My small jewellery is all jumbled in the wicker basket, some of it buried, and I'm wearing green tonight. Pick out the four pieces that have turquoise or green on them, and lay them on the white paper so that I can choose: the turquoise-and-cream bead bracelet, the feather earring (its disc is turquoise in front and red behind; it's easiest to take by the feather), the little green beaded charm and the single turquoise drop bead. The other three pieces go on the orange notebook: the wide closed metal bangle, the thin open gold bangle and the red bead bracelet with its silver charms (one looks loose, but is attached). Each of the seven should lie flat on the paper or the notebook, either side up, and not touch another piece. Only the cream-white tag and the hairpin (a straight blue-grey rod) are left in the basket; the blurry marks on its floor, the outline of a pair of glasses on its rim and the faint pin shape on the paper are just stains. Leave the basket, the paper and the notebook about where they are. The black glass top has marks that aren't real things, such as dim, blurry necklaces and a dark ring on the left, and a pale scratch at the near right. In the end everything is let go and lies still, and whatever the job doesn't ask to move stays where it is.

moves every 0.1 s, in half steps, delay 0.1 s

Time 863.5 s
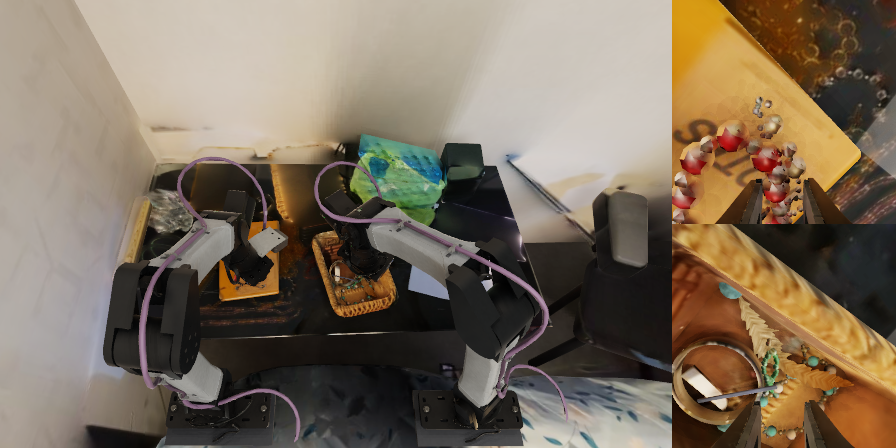C559 R518707348509599512579500438020 L458713346516599507577492437018

R490516497 L496526502
R490518496497504497500 L496528502
R490518496497504497500 L496526502
R494514496497504497500 L494522502
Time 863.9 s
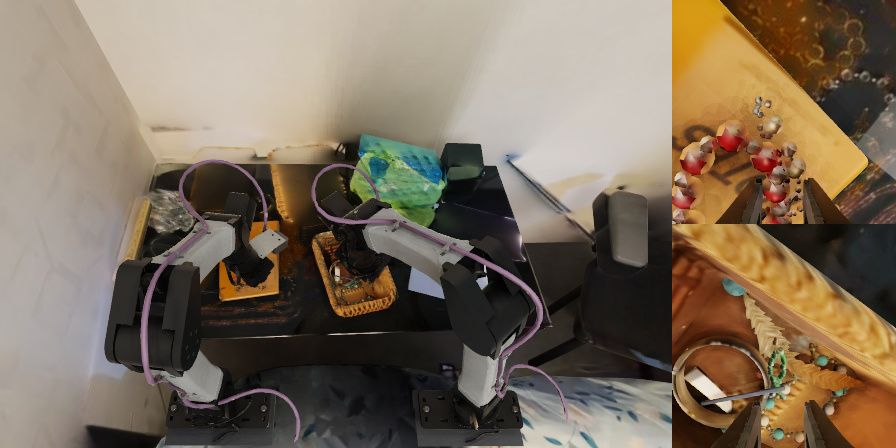C559 R516709348509599511578500437020 L458715346516599507577492437018

R497506497 L496516502
R498502496 L496512502
R498502496 L496512500
R498502496 L496512500
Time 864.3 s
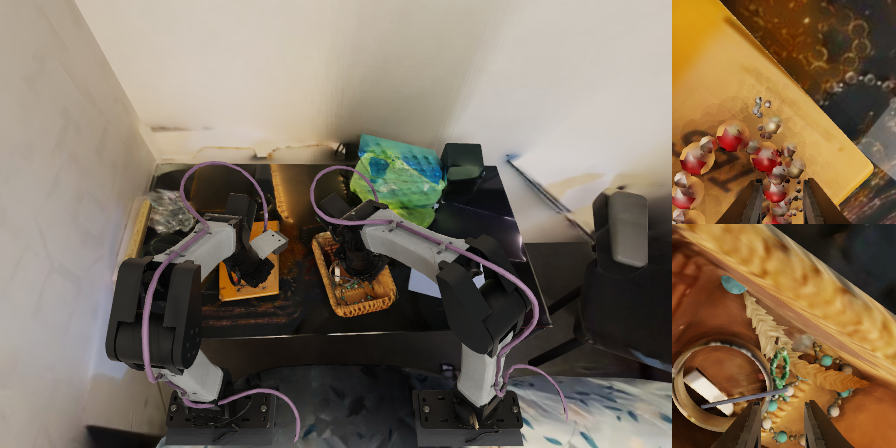C559 R516710348509599511577500436020 L458716347516598507577492437018

R498502496 L496512500
R500502496 L496510500
R504502494 L498506501
R507502495
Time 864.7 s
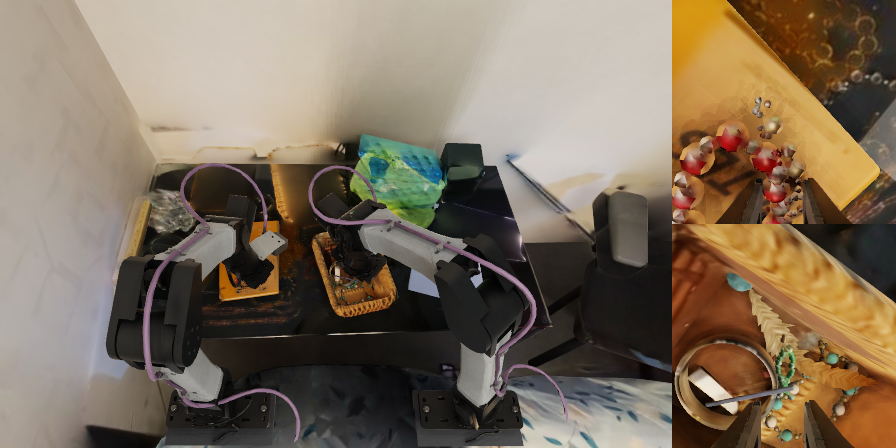C559 R515710348509599511577500436020 L457718346515599507578492437018

R507500495
R505500496
hold
hold
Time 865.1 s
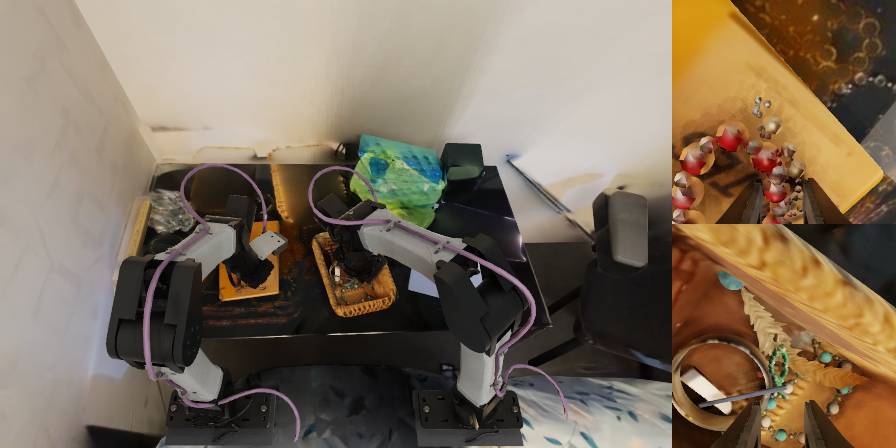C559 R516710348510599510577499436020 L457718347515599508578493438018

hold
hold
R501504502500506500500 L499500498499500498514
R502508504500510500500 L499500498499500498511
R503518507499522503500 L499500498499500498509
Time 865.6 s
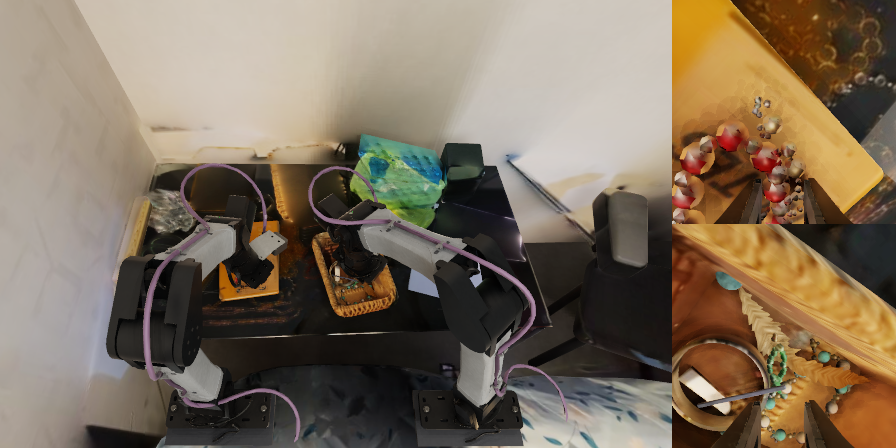C559 R516710347510599509576498435020 L457718347515599507578493438024

R504526509497532503500
R505532513498540505500 L502496499
R502534516499544507500 L502490499
R500532517501538508500 L502472499
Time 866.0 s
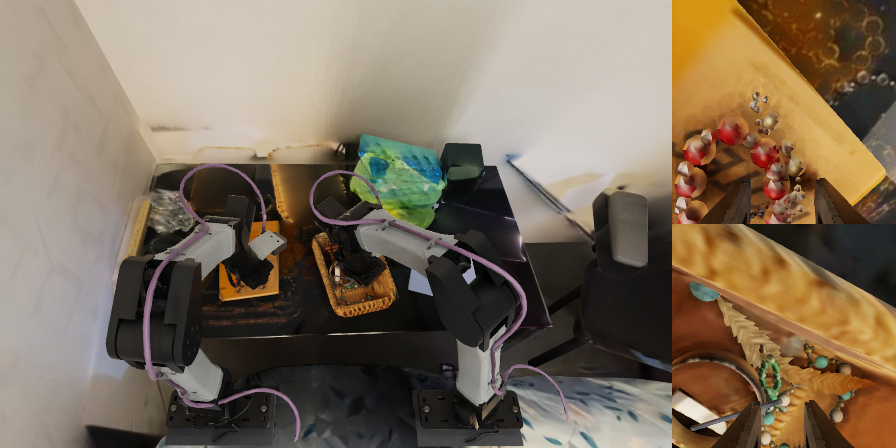C559 R517714347512599506567496426020 L457718347515599507578493438029

R499532513501532508500 L502454499
R497524510500522506500 L502428504
R500518504500514504500 L503410507
R503512501500508504500 L502412506506502498500
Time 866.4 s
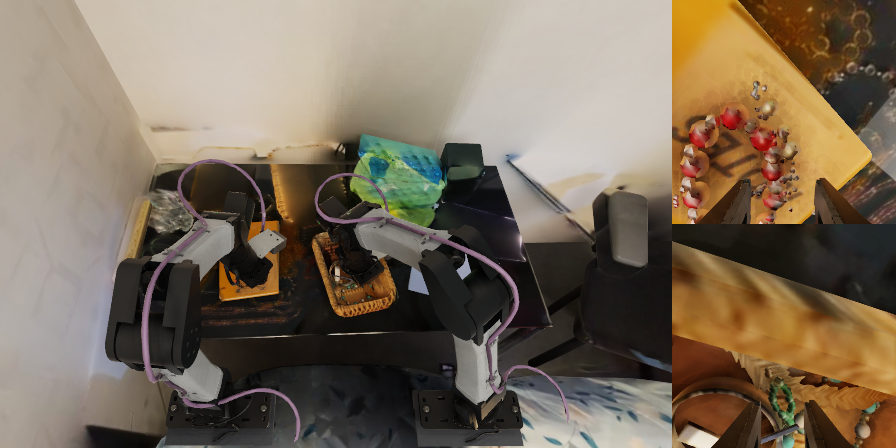C559 R517717349511599505556498417020 L457714346515599505578491438029

R503508501500506504500 L502424499
R502508499 L501440493
R504508498 L501446493
R504508498 L503450497
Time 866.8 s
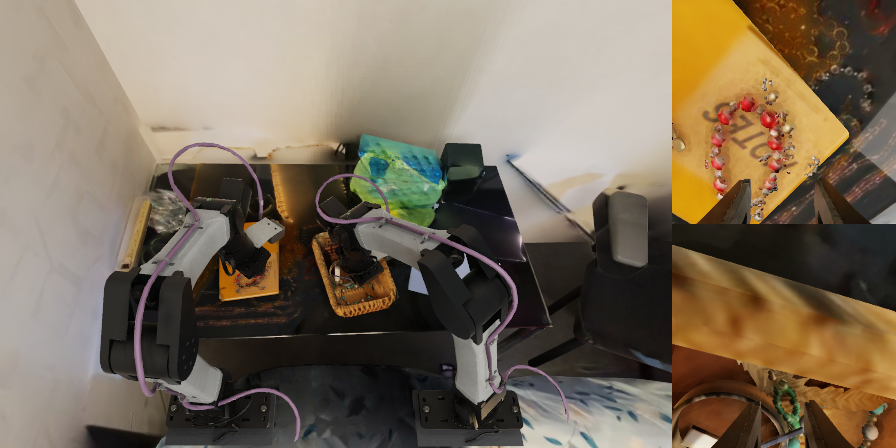C559 R516718350511599505554499416020 L457705347515599506578492438029

R504504498 L502452499
L503456501
L503458503506502498500
L503458503506502500500
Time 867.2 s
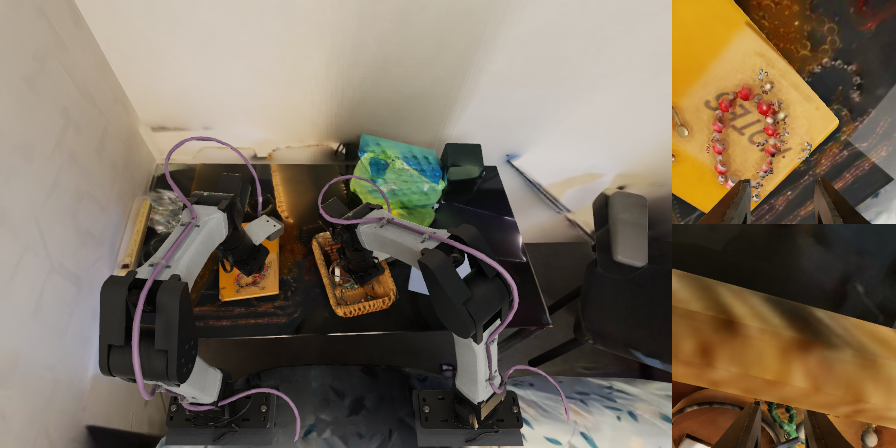C559 R517719349510599504553498415020 L457701346515599504578491439029

L504456505508502499500
L504460505508502499500
L502466506508502499500
L502472504506502498500
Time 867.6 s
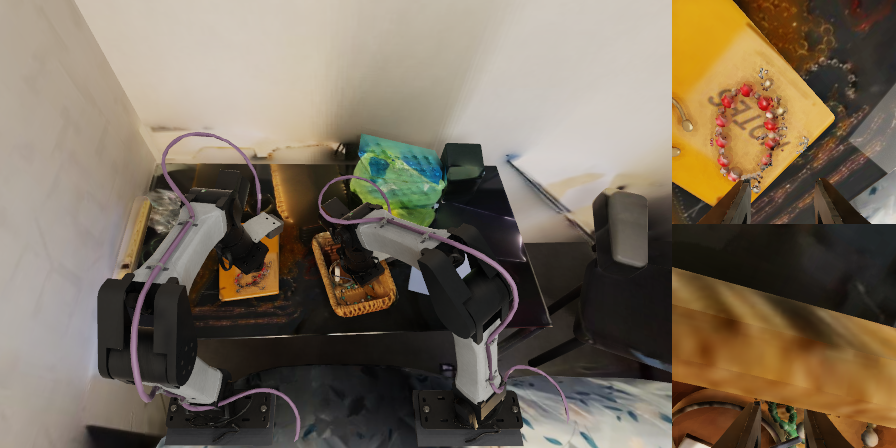C559 R517719349510599504553498415020 L457699346515599505578491439029

L504474505506502498500
L503474507508502499500
L503474507508502499500
L502478506508502499500
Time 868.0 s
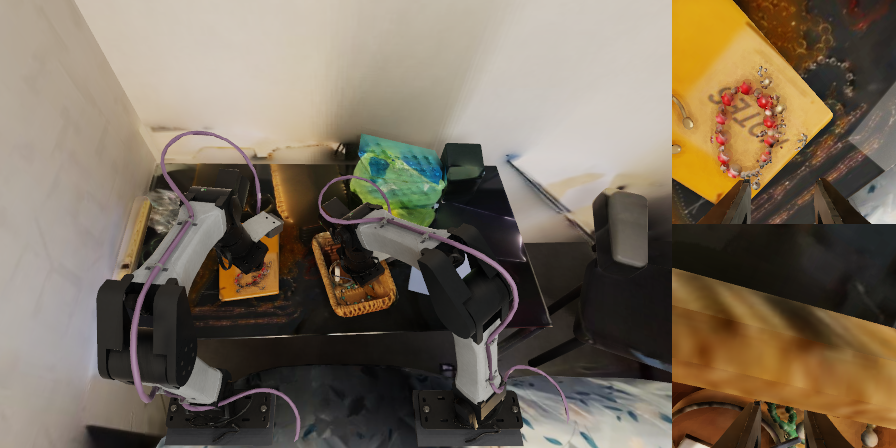C559 R517719349510599504553498415020 L457697346515599505578491438029

L503486503
L503494501
hold
hold
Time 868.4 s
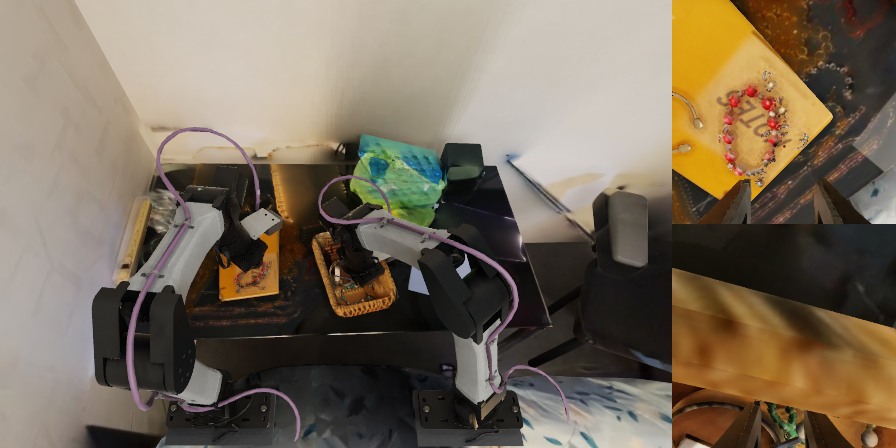C559 R517719349510599504553498415020 L457695347515599508578493438029

hold
R500504500
R500510500
R498514501
R497518503
R497522503
R497524503
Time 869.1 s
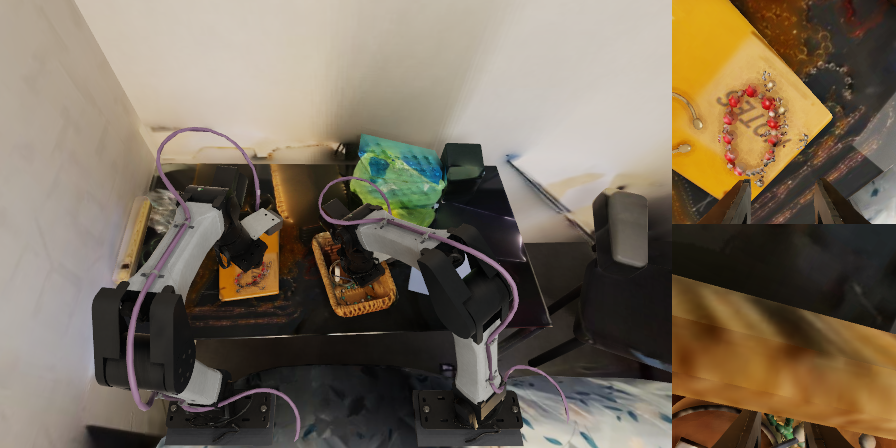C559 R517719349510599504553498415019 L457695347515599508578493438029

R497524503
R497524503
R498524501
R498524501
R498524501
R498524501
R498524501
R498524501
R498524501
R498524501
R498524501
R498524501
R498524501
R498510501
R498496501
R502496504499502498500
R506496504500506500500
R506504504500506500500
R503510503500506500500
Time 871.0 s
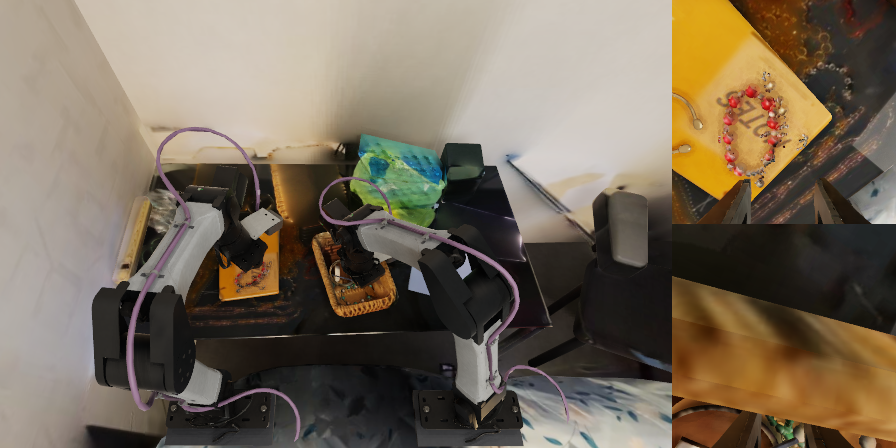C559 R517719349510599504553499415019 L457695347515598508578493438029

R503510501
R500516500
R499520503
R497518503
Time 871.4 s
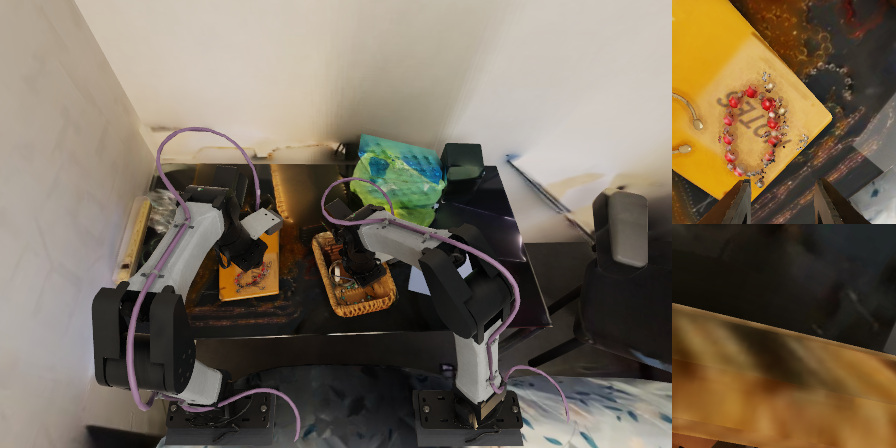C559 R518720349510599504552498414019 L457695347515598508578493438029

R497516503
R497516503
R497516503
R497516503
R499516503
R498514501
R500514500
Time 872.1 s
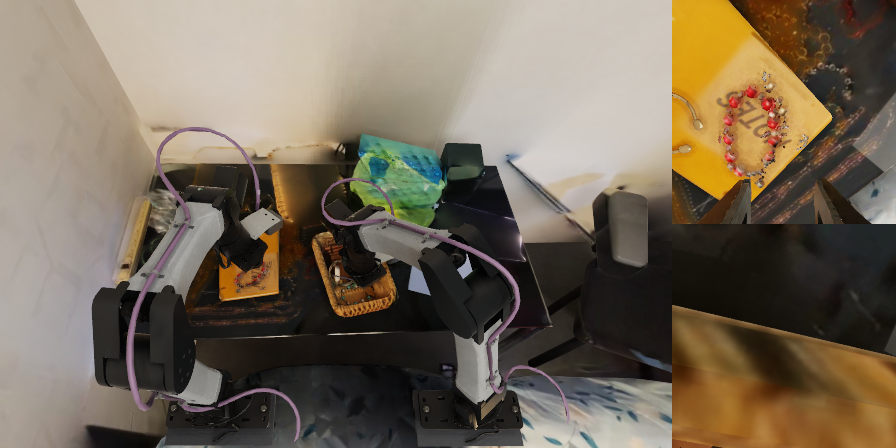C559 R518720349510599504551499414019 L457695347515598508578493438029

R500514500
R500514500
R500514500
R500514500
R500514500
R500514500
R500514500499500498481
R500514500499500498481
R500514500499500498491
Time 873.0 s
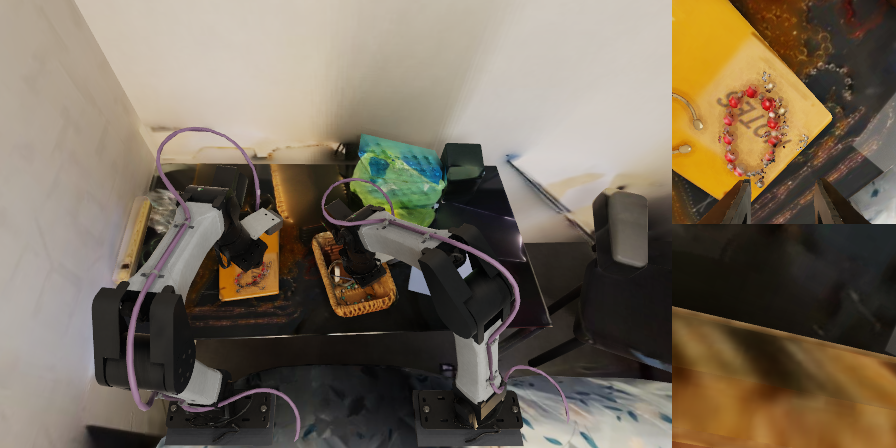C559 R518720349510599504551499414010 L457695347515598508578493438029

R499514498497500499491
R500514500497500499491
R500514500
R500512500
R500514500
R500512500
R500512500
R499514498
R500512500
R500512500
R500512500
R499512498
R500512500
R500514500
R500512500
R500504500
R499496503
R499490507
R496482512
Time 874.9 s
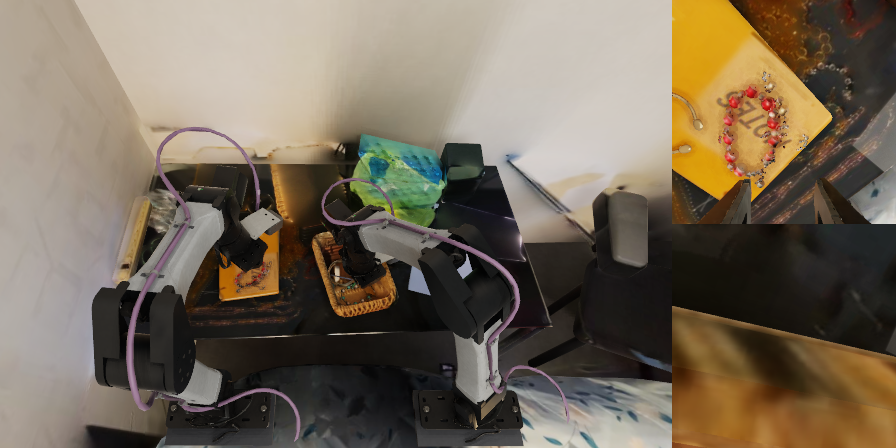C559 R518720349510599504551499414010 L457695347516598508578493438029

R495468515
R493452516
R495426509
R497406503
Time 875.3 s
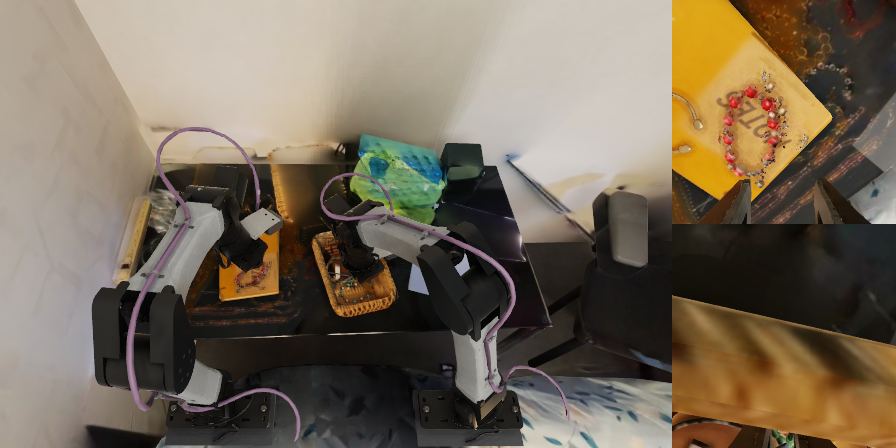C559 R517718352509599505550499413010 L457695347516598508578493438029

R501398497
R507392491
R511402485
R511410485
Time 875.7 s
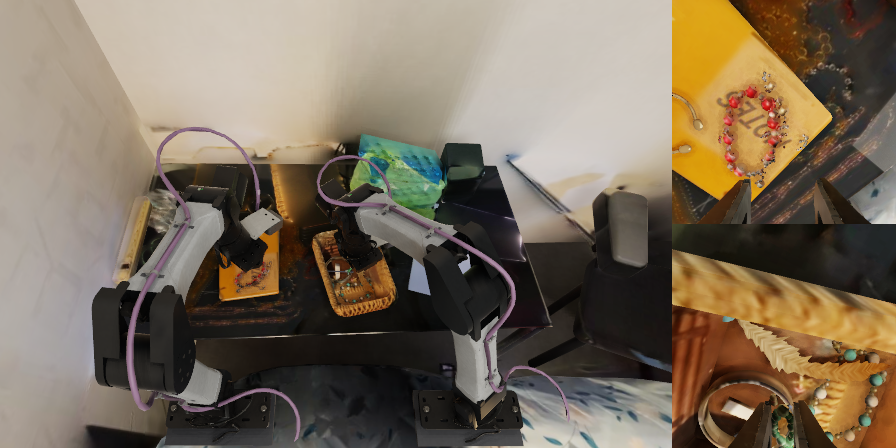C559 R515709354509599504550499413010 L457695347516598508578493438029

R513430484
R511442485
R510450487
R507452491
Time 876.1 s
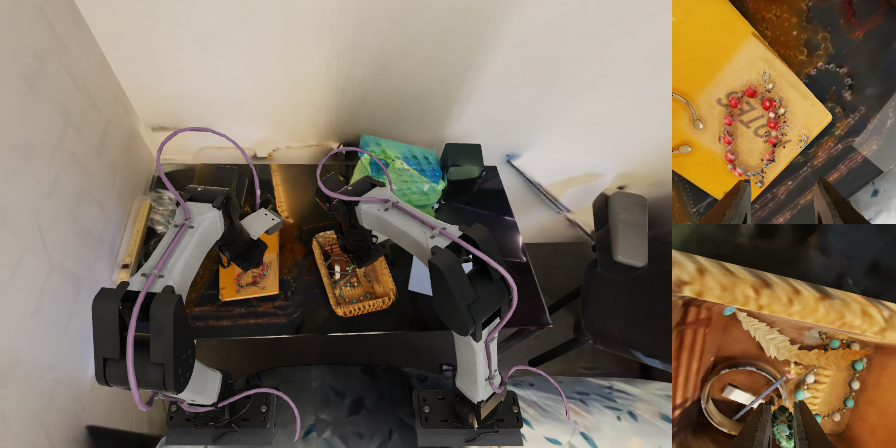C559 R516705353511599502550497413010 L457695347516598508578493438029

R504452494
R504452494
R503456497
R503472497
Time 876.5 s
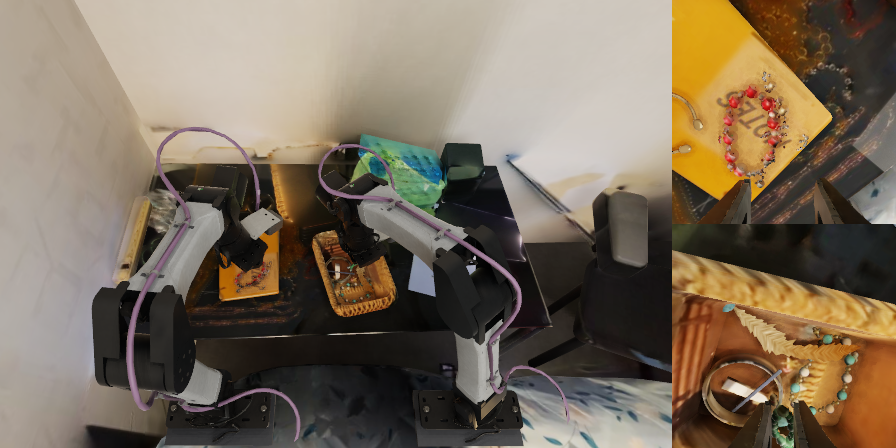C559 R516701353510599504550498413010 L457695347516598508578493438029

R503492497
R503504497
R499506498
R498506501
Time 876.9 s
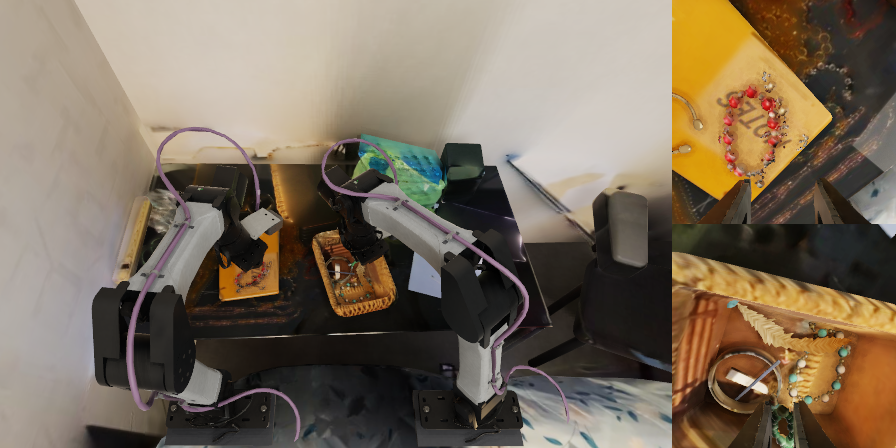C559 R517698352510599504550499413010 L457695347516598508578493438029

R498506501
R498506501
R498506501
R498506501
R498506501
R498506501
R498506501
R513506506500506500491 L512502502498494501489
R527504508501510502491 L524502505498490501489
R555504514500522504491 L547502509499480503494
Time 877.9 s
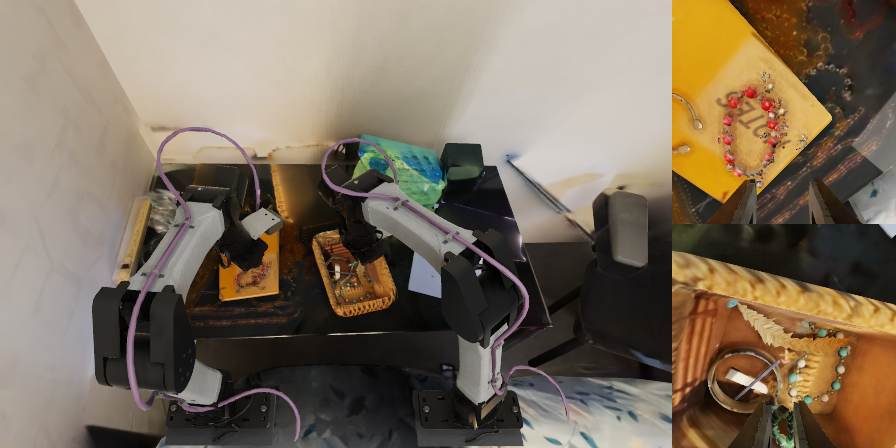C559 R517698353509599504550499413010 L458695347516599507578492438021

R576500517499530507491 L564504513501472502500
R573490516501530508491 L560504515502468504500
R571480516505530511491 L560504519502462506500
R571480515505532513491 L561504523500458506500
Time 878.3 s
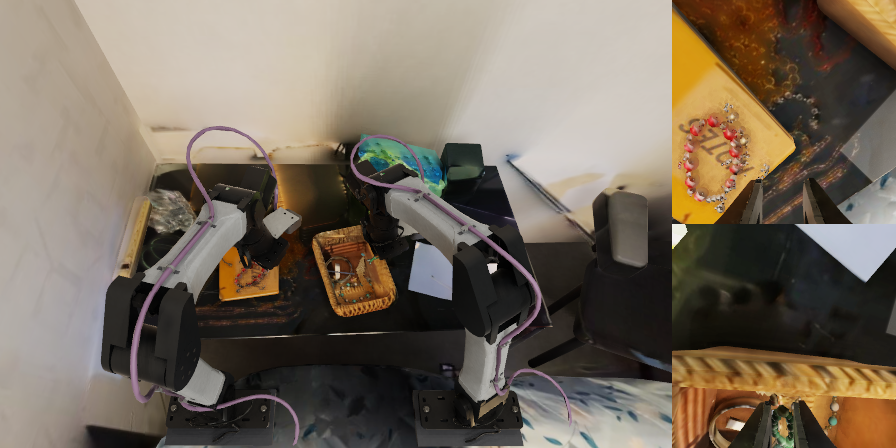C559 R529700356509600499537496407010 L468696348515599507583491445018

R572484514503532512491 L564504524503458507500
R576492517503536512491 L565504523503456507500
R576500517503536512491 L567504522503452507500
R568504513503534512491 L563504522503454507500
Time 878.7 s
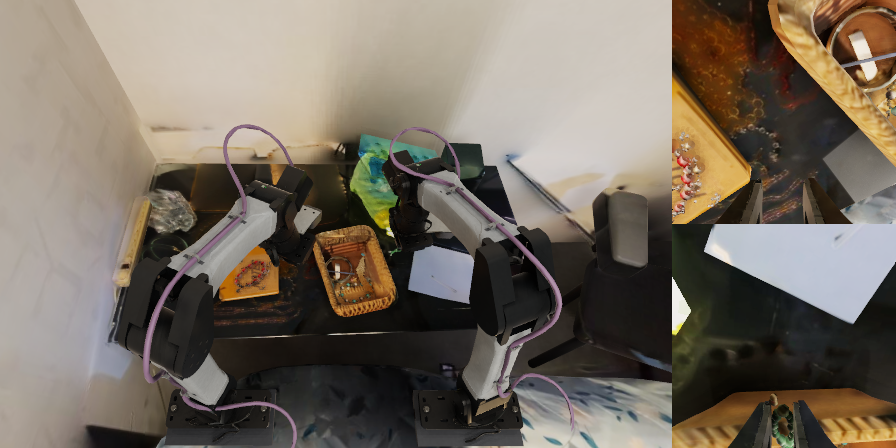C559 R543700359504600498520497402010 L481697350512599508591493458018

R564514515505534511491 L563506522503454507500
R563522518505534511491 L560508521503454507500
R559528517505534511491 L558508520501456508500
R558538520505534511491 L556518516502454510500
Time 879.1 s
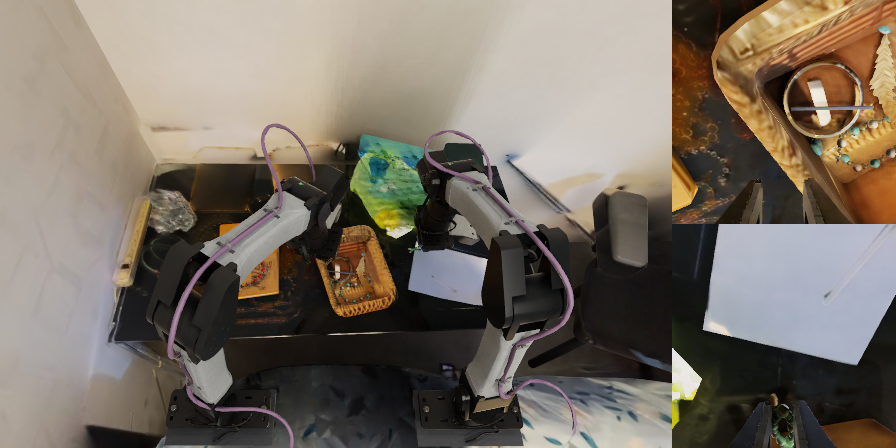C559 R555704361499600497502497400010 L494698353509599510597494475018

R555548519504534509491 L553528513500454511500
R549554515502530510491 L545534510500456511500
R533560512501524508491 L533538508500460511500
R519556510500516506491 L521536509502466510500
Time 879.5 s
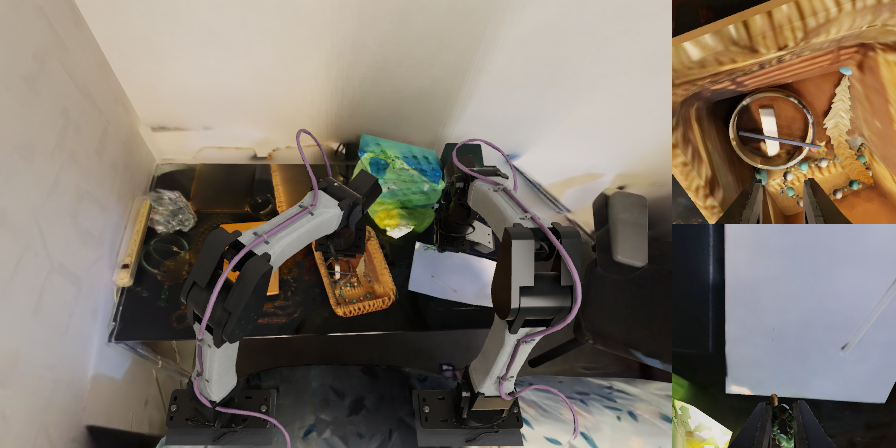C559 R565710363494600499486498401010 L505702355505599510600496493018

R507550508502512504491 L515530509504472509500
R505544507502510504491 L511526511506478509500
R504536505501508502491 L509522511505482507500
R504528505501508502491 L505516511505486507500
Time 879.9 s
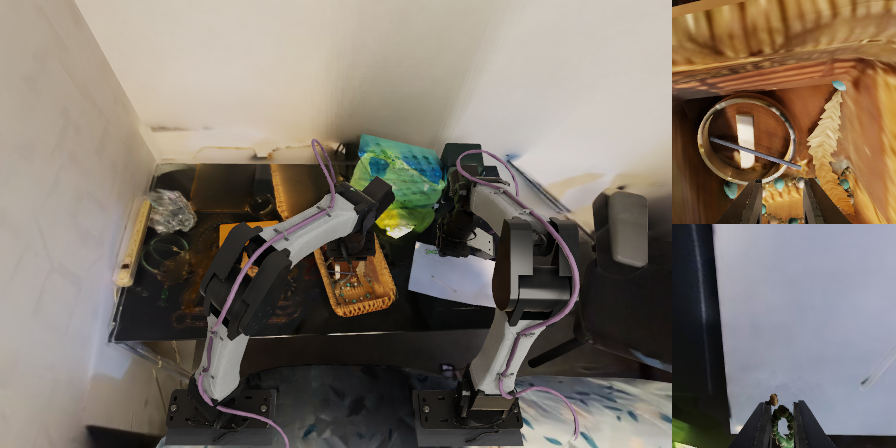C559 R567717364492600499481497402010 L509707355502600510600498505018

R503526501501506502491 L502514510505488507500
R501526497 L499514507505490507500
R500528496 L500516506505492507500
R500528496 L498518505505494507500
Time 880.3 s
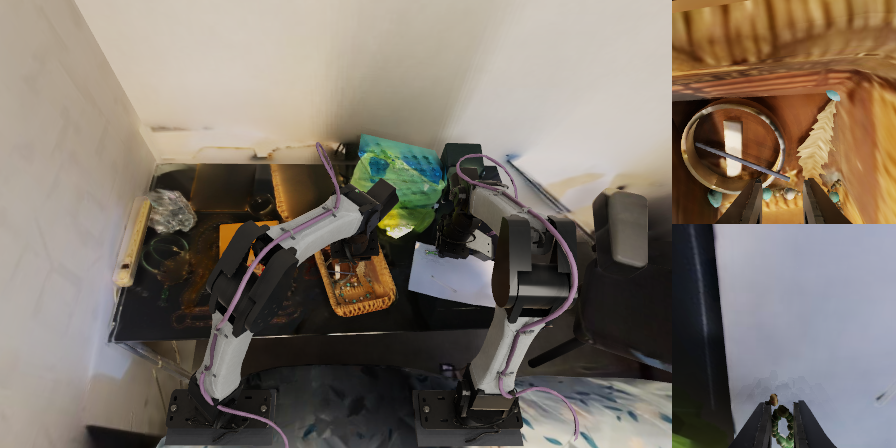C559 R567720365492600500480499402010 L511709356501600510600498509018

R500526496 L498518505504494509500
R500518496 L495512504506496509500
R500514496 L493510505503496507500
R502510495 L491506504505498507500
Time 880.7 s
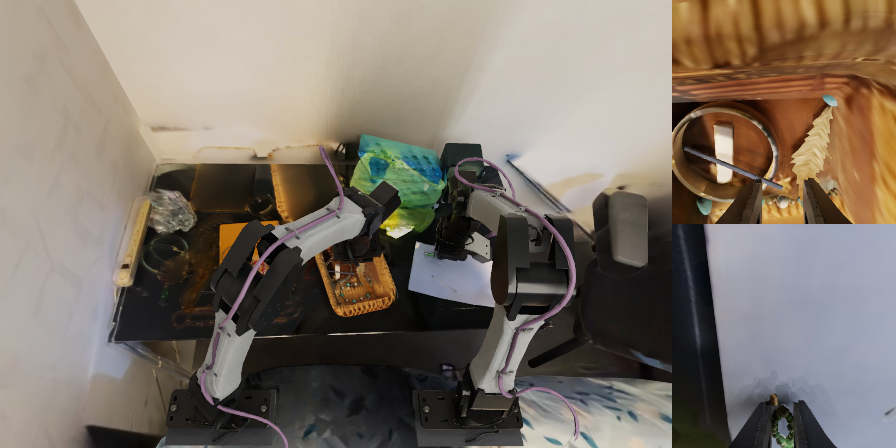C559 R567722365491600500480499402010 L512711356501599510599498511018

R501510493 L491504504503498507500
R501510493 L489506505503498507500
R501510493 L488506503503498507500
R500510494 L490504502503498507500
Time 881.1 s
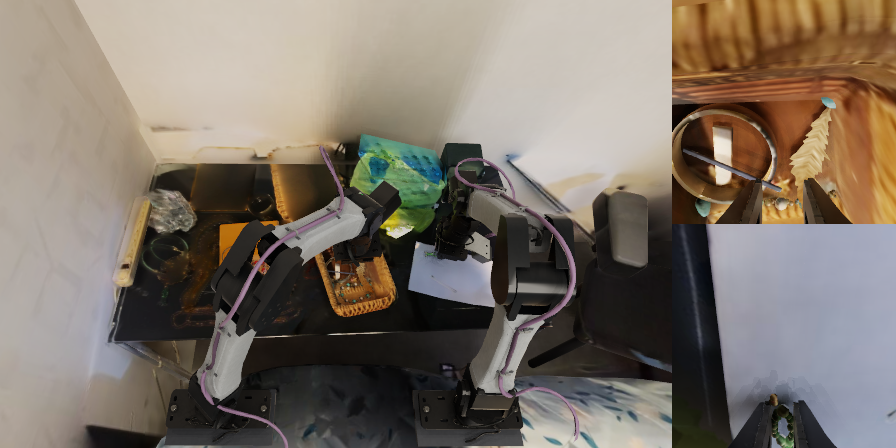C559 R567722365491600501480499402010 L512711357500599511599498511018

R500506496 L492504501502498506500
L495504498
L497504497
L498504496
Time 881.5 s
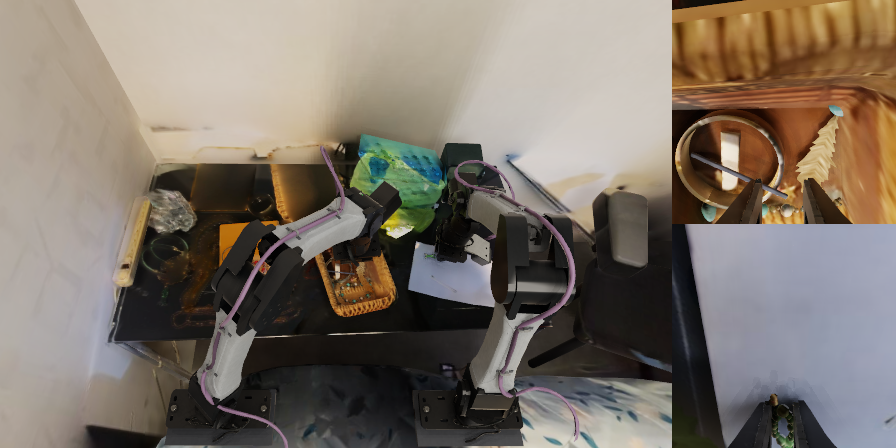C559 R568723364491600500479498402010 L511711357498599513599500512018

L498502496
L498502496
L498502496
L498502496
L498502496
L498502496
L498502496
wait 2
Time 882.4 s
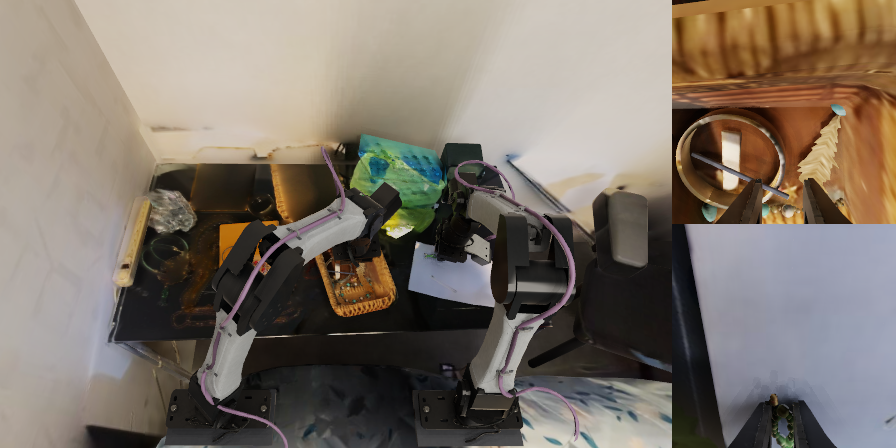C559 R568723364491600500478498402010 L511712357497599512599501512018

hold
R500500500500500500514 L500508500500492500500
R500500500500500500511 L497514499500482500500
R499500498500500500509 L498522501500474500500
L499526503500470500500
R500494500 L500528506502478499500
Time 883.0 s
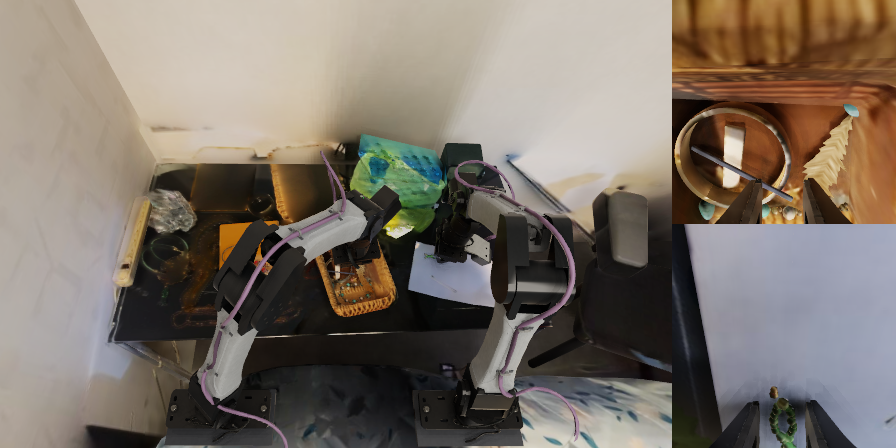C559 R568723364491600499478498402021 L510714356496599511598502520018

R500488500 L503530507504486498500
R500464500 L503530507504494498500
R500442500 L505528511506496498500
R500412504 L506524510
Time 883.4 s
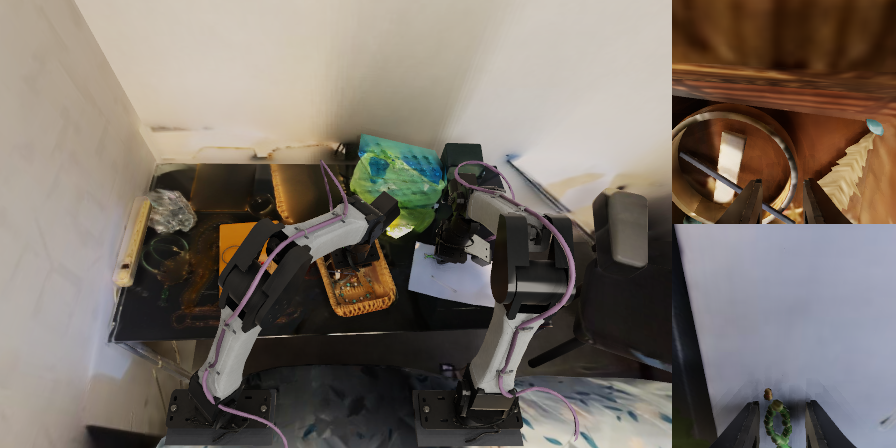C559 R568723363491600498478496402021 L509719355494599509596503527018

R499392509 L506520510
R500394506 L506514510
R500406496 L505508511
R500424489 L505504511
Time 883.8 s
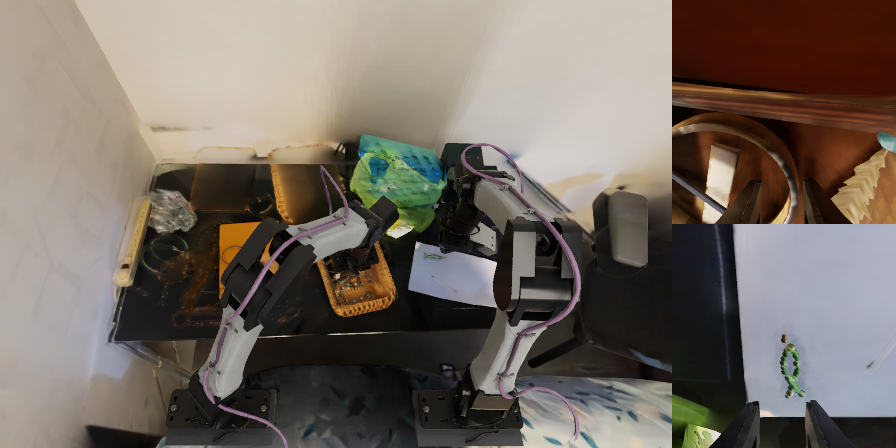C559 R568712366491600500478498402021 L510722355495599510596502528018

R500434489 L504502509
R500438494 L505502511
R498442496 L504502509
R499446498 L504502509
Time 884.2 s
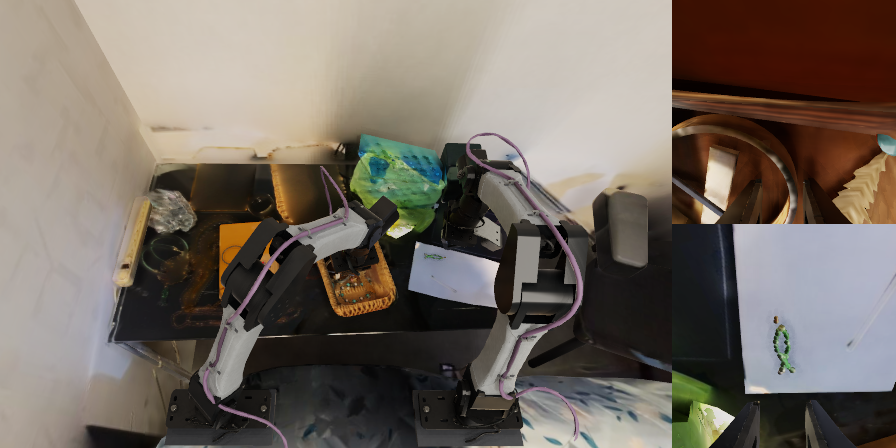C559 R568705365491600498478496402021 L510722356495599510596502528018

R499448498 L504502509
R500450500 L503502507
R500450500 L502502504
R501450502506500500500
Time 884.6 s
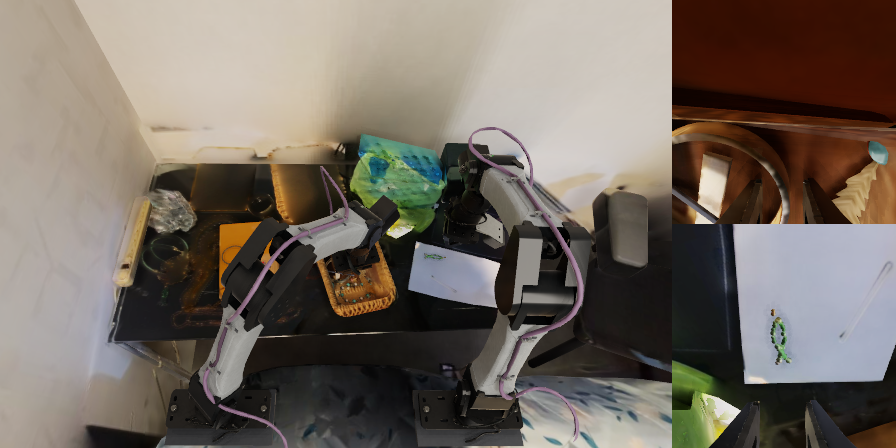C559 R568702364491600497478495402021 L510722357495599512596501528018

R501456502506500500500
R501462502506500500500
R500466500506500500500
R501468502506500500500
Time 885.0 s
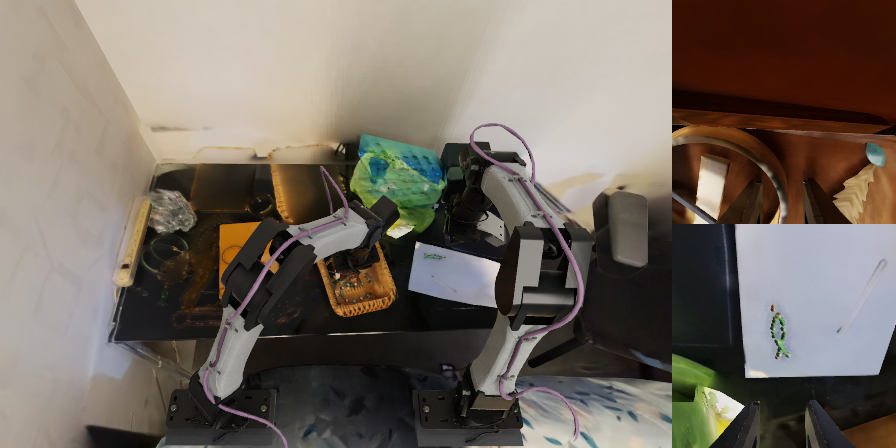C559 R568701364491600496478494403021 L510722357496599512596501528018

R499468503508500499500
R500468504508500499500
R500472504508500499500
R499482503
